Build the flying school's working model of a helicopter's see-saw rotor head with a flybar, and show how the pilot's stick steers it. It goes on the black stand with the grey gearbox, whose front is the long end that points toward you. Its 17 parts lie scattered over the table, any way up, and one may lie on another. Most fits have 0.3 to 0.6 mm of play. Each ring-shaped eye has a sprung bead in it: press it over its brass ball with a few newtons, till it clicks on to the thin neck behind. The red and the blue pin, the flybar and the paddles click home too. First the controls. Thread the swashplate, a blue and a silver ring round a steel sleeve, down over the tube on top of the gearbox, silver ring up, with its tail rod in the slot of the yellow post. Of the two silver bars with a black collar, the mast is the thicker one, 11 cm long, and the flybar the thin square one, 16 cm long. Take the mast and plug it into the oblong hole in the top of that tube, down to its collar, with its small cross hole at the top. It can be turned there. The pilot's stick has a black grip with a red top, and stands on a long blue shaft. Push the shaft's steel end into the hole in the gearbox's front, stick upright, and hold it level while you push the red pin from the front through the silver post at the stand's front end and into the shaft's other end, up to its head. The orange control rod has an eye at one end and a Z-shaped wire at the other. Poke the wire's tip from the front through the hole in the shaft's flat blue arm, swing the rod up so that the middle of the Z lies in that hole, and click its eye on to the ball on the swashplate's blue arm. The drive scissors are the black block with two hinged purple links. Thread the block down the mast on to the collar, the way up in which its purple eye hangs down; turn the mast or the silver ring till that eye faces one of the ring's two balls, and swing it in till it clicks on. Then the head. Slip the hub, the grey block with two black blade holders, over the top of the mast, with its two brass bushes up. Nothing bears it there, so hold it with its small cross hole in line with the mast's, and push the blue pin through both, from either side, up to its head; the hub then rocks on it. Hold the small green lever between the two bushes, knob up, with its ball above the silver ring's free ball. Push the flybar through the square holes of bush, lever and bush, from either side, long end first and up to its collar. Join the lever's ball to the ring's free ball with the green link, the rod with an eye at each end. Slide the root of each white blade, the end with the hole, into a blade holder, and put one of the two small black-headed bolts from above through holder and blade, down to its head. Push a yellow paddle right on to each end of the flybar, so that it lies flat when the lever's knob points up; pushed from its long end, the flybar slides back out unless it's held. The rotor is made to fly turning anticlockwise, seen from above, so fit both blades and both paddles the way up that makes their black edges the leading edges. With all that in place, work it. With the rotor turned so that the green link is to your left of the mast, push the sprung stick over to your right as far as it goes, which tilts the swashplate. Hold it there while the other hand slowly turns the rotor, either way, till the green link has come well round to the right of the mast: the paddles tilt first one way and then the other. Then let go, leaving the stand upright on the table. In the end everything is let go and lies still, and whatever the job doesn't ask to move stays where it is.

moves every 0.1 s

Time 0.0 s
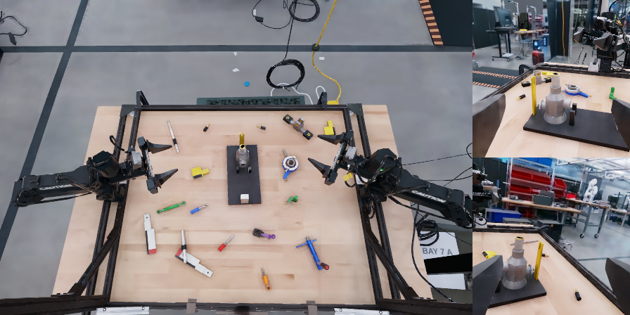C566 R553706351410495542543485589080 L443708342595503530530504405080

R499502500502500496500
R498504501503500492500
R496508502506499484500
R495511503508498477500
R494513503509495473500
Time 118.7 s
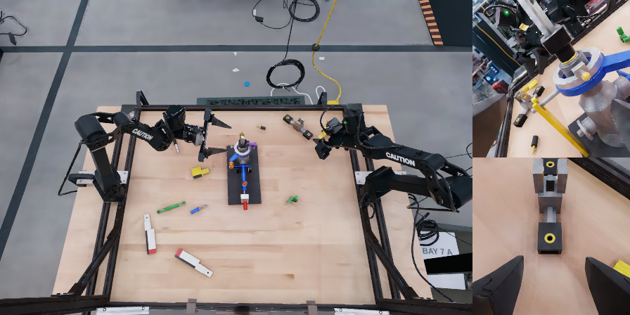C566 R570744381450571550571500570048 L486723366598515489482564425078

hold
hold
R497503502500499499495
R495506504500499499495
R490511508500499500494
R486514511
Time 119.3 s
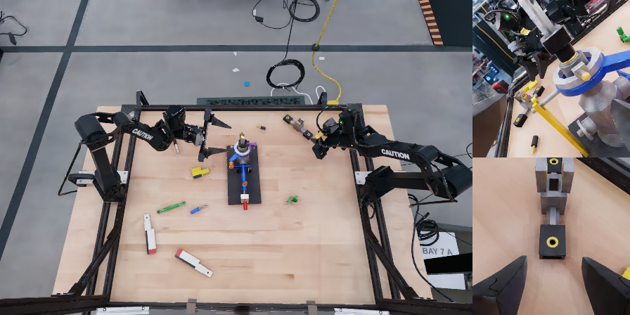C566 R567748383450571549570500572042 L486723366598515489482564425078

R486515511
R488513510
R491511508
R493508506
R496504504
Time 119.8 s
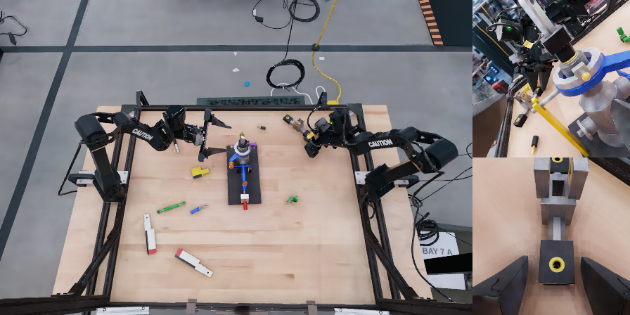C566 R563753387450571549570500572041 L486723366598515489482564425078

R497503503
R499501502500500500460
R500500501500500500460
R500500500500500500472
R500500501500500500476
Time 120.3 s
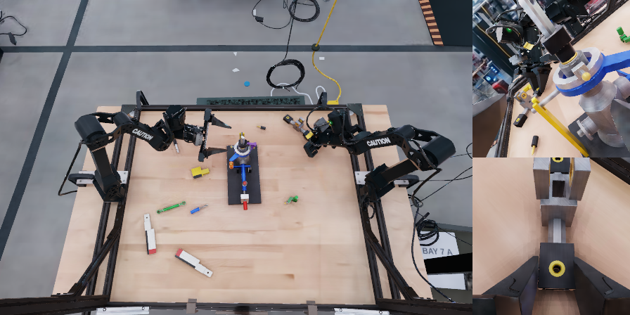C566 R562754387450571549570500571025 L486723366598515489482564425078

R500500500500500500476
R500500500500500500476
R500490500
R500480500
R500476500
R500476500
R499484501
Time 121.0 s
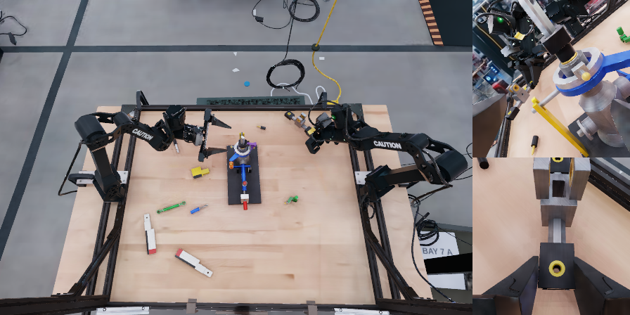C566 R562746387450572549570500571025 L486723366598515489482564425078

R499494501
hold
hold
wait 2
L496501494497500502491
L492502488493500504491
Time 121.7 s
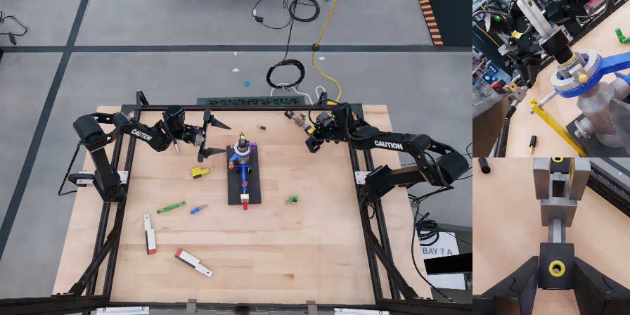C566 R562745387450571549570500571025 L485723365598516488481562424073

L483509477487499509485
L476513468482498513490
L473516466481497514485
L473516468483498513489
L479513475487498510492
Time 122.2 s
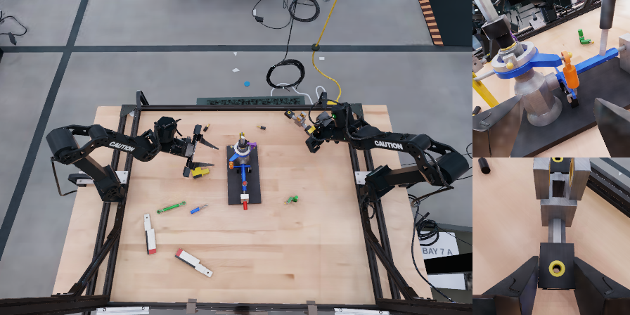C566 R562745387450571549570500571025 L473729350594532485474534410052

L485512480489498509500
L495512483489497511500
L501513483487496513500
L505515479485495516500
L506517475483494519500
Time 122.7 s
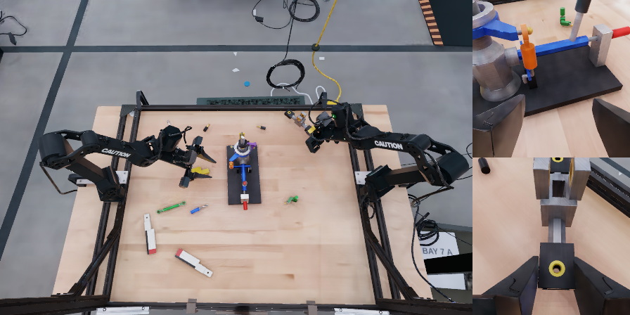C566 R562745387450571549570500571025 L472735341586549482476508403050

L503518471484492522500
L500518469485491524500
L494517467488490526500
L490514468491488526500
L482512467495487526500
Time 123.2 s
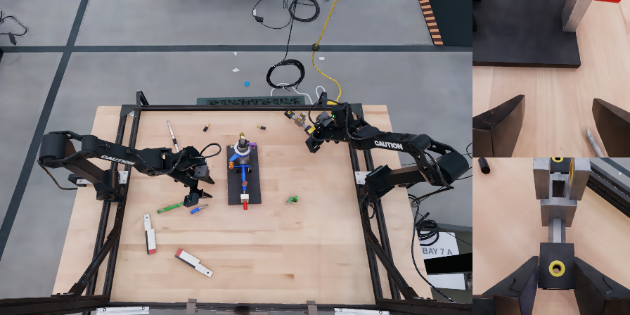C566 R562745387450571549570500571025 L471742326564574481493482402050

L478509468498486526500
L472503471503485525500
L467499474506485524500
L468494480508487519500
L472492486510489515500
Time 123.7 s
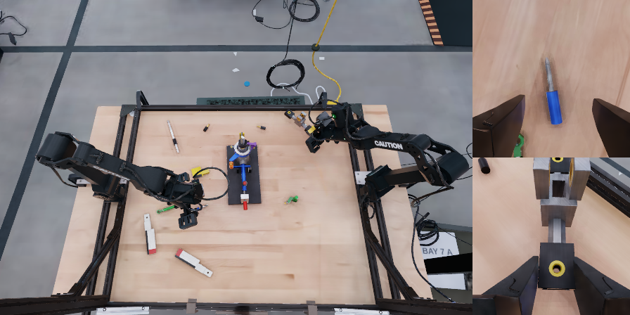C566 R562745387450571549570500571025 L456742311531595500525492404050

L481493492508493509500
L488495496505496505500
L495498499502498502500
hold
hold
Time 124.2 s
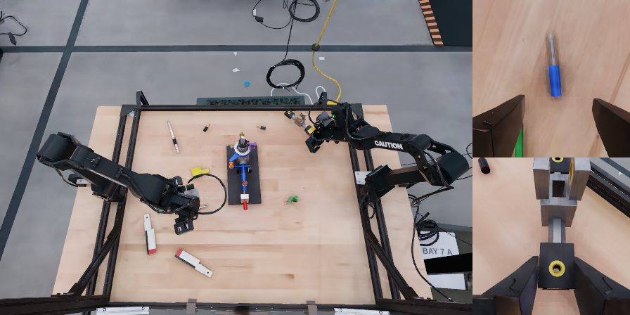C566 R562745387450571549570500571025 L452740309524597508530500405050

hold
hold
L502507502500498500480
L503513502499496500480
L505522503499493500485
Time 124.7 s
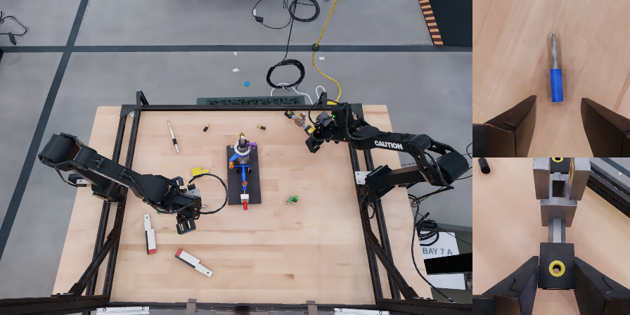C566 R562745387450571549570500571025 L453744309524597508534500406031

L507528503499491500495
L507525503500494500500
L505518502500497500500
L502511501
L501507501
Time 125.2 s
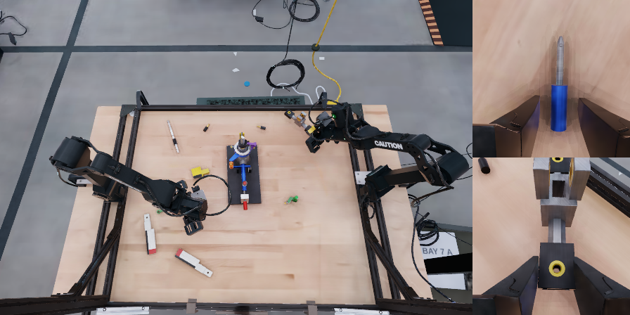C566 R562745387450571549570500571025 L455753310523597510541499409028

L501503501500500500472
L500501501500500500472
L499501500500500500484
L499501500500500500489
L499501500500500501489
L500500500500500501489
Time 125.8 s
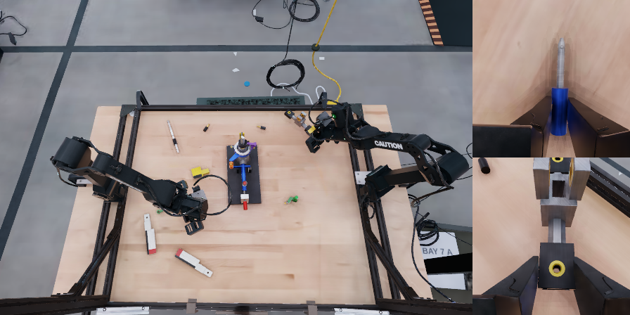C566 R562745387450571549570500571025 L456753311524597510541499409011

L498495499
L496490498
L495481498
L494475498
L496478498
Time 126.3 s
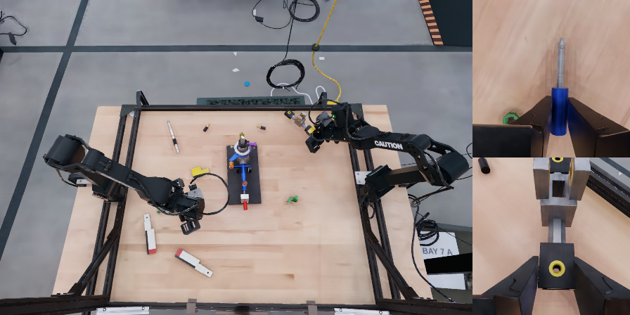C566 R562745387450571549570500571025 L453746310523597509541499409011

L497483498
L498491499
L500497500
L500500500
hold
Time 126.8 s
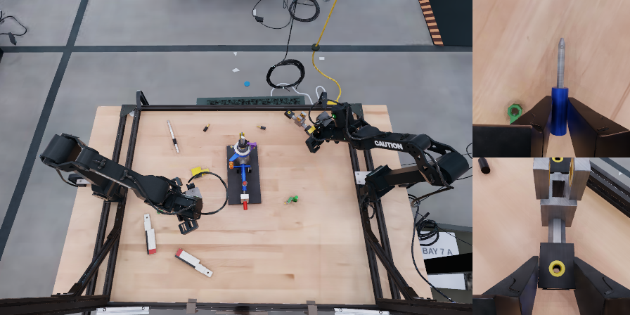C566 R562745387450571549570500571025 L453743309523597509541499409011

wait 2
R494495499 L506495502498498499490
R488491498499499499490 L512492504497496498490
R474481496 L522484509493493497490
R465474493498499499490 L530478513491490495490
R460468487498498499490 L535473519489488494490
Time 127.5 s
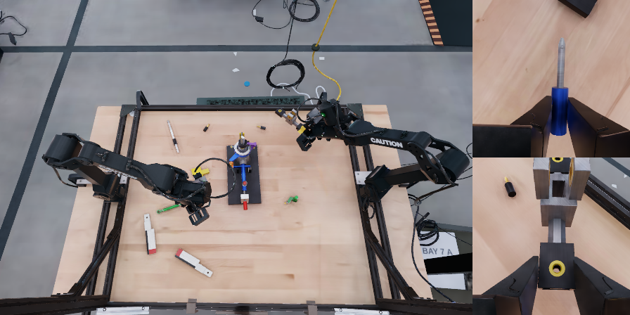C566 R551736385450573547568500573025 L463736314527596503551488415011

R461466485498498499490 L535471522489488494490
R462465479 L533470526489488493490
R464465476499498499490 L532469528490489492490
R468464472 L528470531491490492490
R471463470500498500490 L526468533492490492490
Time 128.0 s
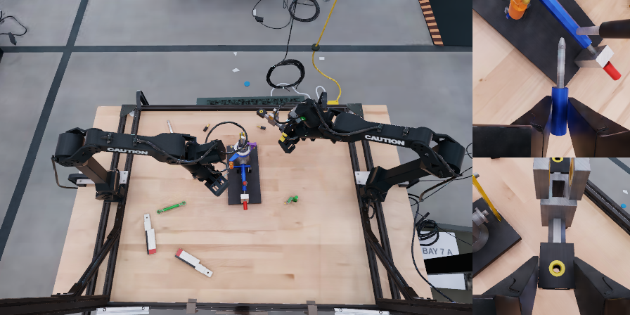C566 R533719374450574544565500576025 L478721328540591493564467430011

R476465469 L522469534492491492490
R479467470500499501490 L520469534493491492490
R482474474501499501490 L515474531494492493490
R483480478 L512477527495494494490
R477486481501499501490 L507485519497496496490
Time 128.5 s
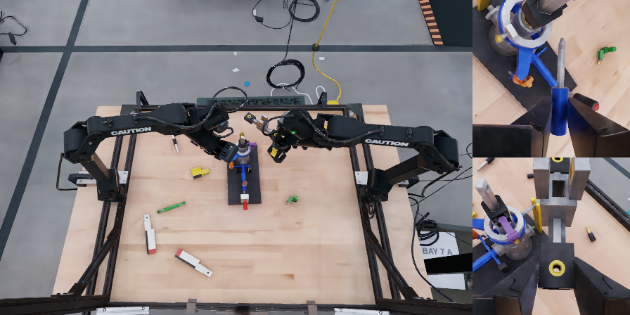C566 R522705361448573544564499577025 L487708344552585491567453443011

R471490482500498501490 L504491511498497497490
R467493482501498501490 L502497503
R467495481501499501490 L501499501
R475497485
R485499491500500501490
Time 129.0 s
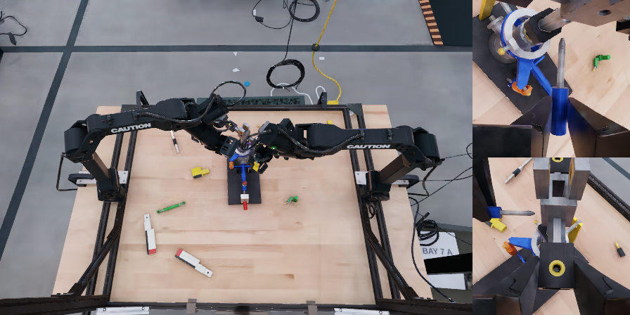C566 R508703352446572544562499579025 L487706346554584491568451445011

R494499497
R498499499
hold
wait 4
R501499500501500501490
R501501500
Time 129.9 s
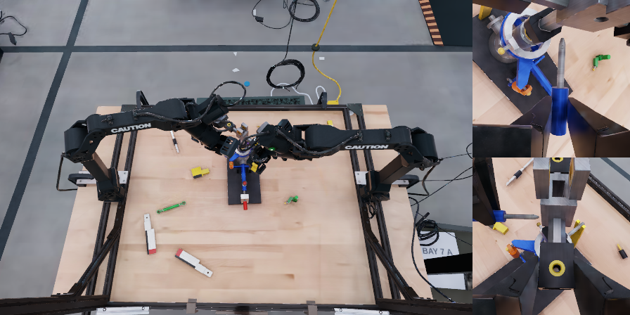C566 R507703352445571544562499578025 L487706346553584491568451445011

R501503500
R500505500
R500505500
R500505500
R500505499
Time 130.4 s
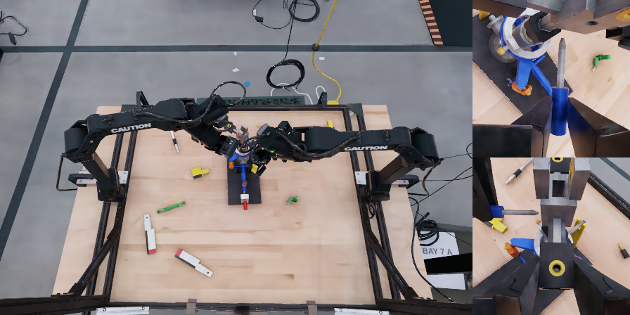C566 R507705352445571544562499578025 L487706346553584491568451445011

R500504500
R500505500
R500503500
hold
hold
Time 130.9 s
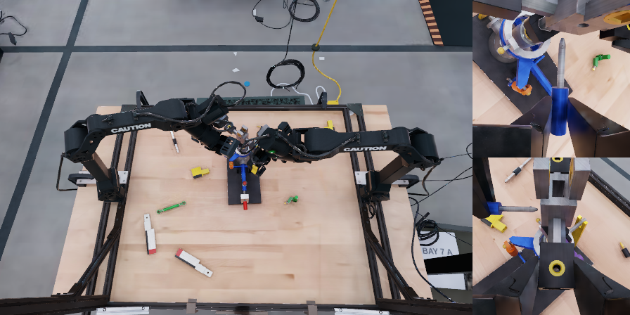C566 R507706352445571544562499578025 L487706346553584491568451445011

hold
R500503499
R500504499
R500507500
R500507500500501500490
R500507499
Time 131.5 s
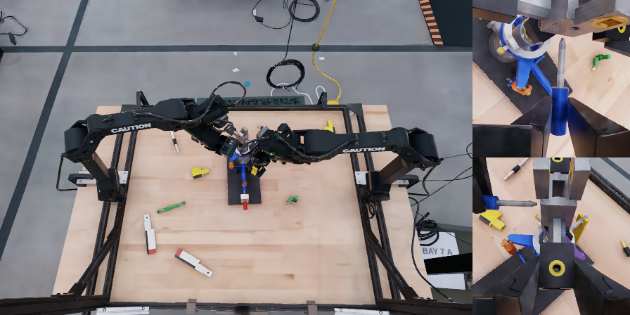C566 R507708352445571544562499578025 L487706346553584491568451445011

R500506499
R501504500
R501505500
R500506499
R500504499
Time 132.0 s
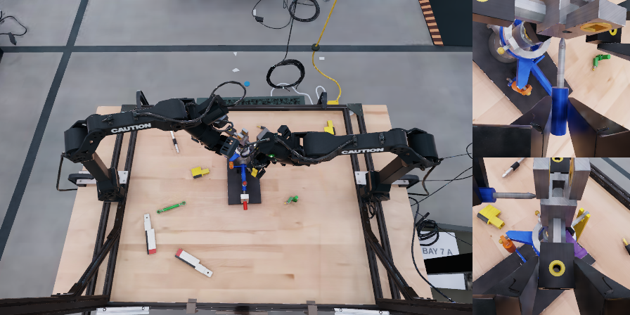C566 R507711351445571545563499578025 L487706346553584491568451445011

hold
hold
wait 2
R500501500499500499490 L501500499498501498490
R500502501 L501501498496502496490
L501500498497502497490
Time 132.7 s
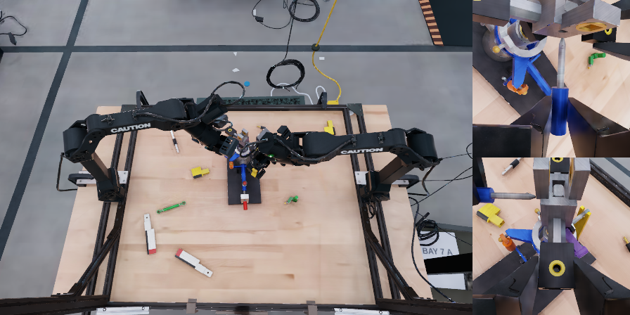C566 R507711351446572544563499578025 L488707345556582487565447446011

L500500499
hold
hold
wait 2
R500499500
L499501499
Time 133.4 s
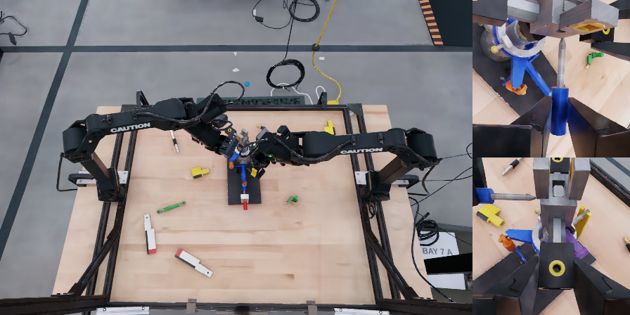C566 R507711351446572544563499578025 L488707345556582487565446446012

L500501500
L501500502
L503500504
L504500505
L503499504
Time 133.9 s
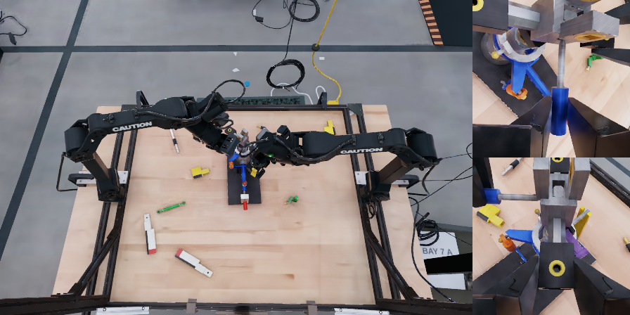C566 R507711351446572544563499578025 L489707346556582487565447446012

L503499503
L503501503
L504500504
L502500502
L502500502
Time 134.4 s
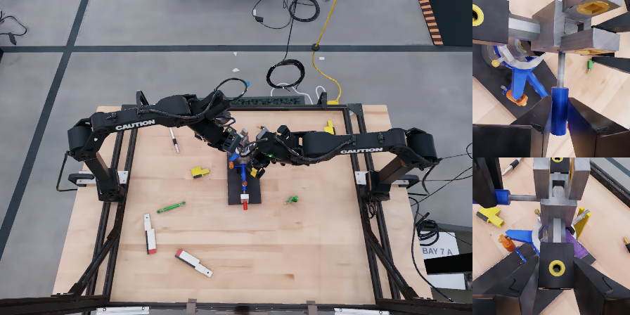C566 R507711351446572544563499578025 L490707348556582487565447446011

L502499502
L502500501
hold
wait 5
L501499502
L502500503
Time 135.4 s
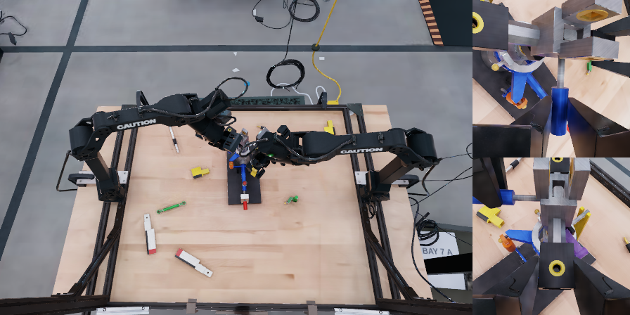C566 R507711351446572544563499578025 L490707349556582487565447446012

L505499506
L506499508
L505500506
L503499505
L503499504500499500490
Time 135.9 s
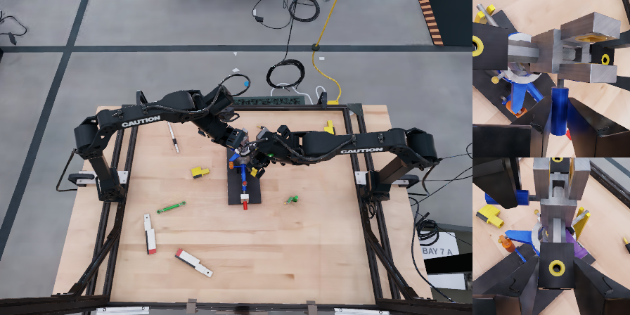C566 R507711352446571544563499578025 L493706351556582487565447446012

L504500504
L504500504
L503499503
L502500502
L502499503
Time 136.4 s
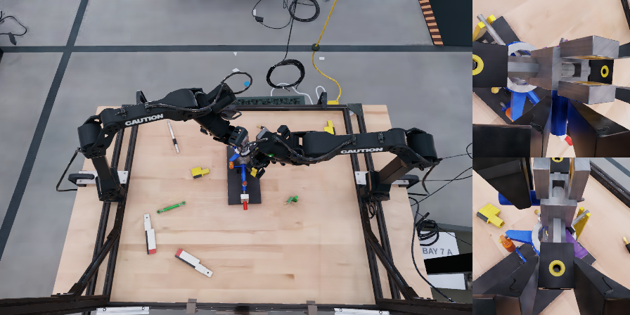C566 R507711352446571544563499578025 L494706353556582487566447447012

L502500502
hold
hold
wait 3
R499500500500501500516 L501500500501500499517
R500500500500501500516 L501499501501500499517
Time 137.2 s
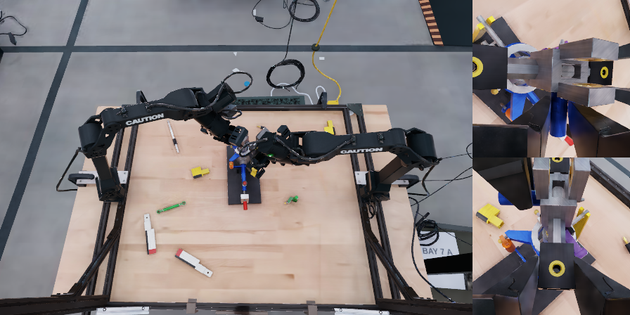C566 R507711352446572544563499578025 L494706353556582487565447446013

R500500500500500500514 L500500502500499500514
hold
hold
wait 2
R503496498 L496494500
R505493496 L492489501
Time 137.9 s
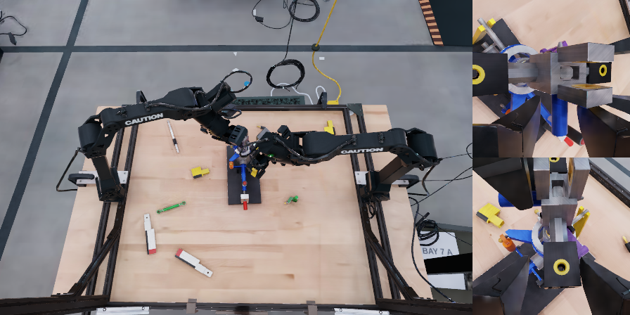C566 R507711351446572544563499578039 L494706354556582487565447446027

R509487493 L487481502
R512484490 L483477502
R511487492499501500500 L485481501
R509493495498501499500 L489486500
R508505498494502498500 L495493499
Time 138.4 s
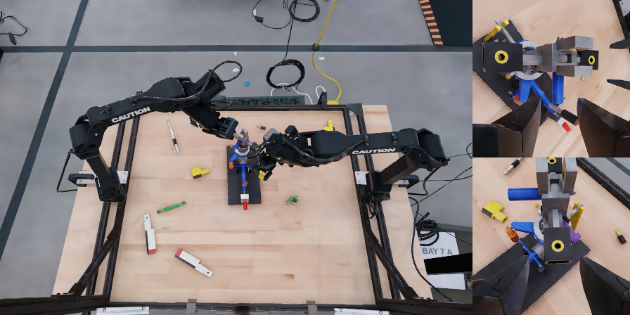C566 R513705348447573544564500577039 L487696355556582488566447447027

R509513499491502498500 L498497500
R513526500485505496500
R516533500480507494500
R521538498475510492505
R524539496473511492505
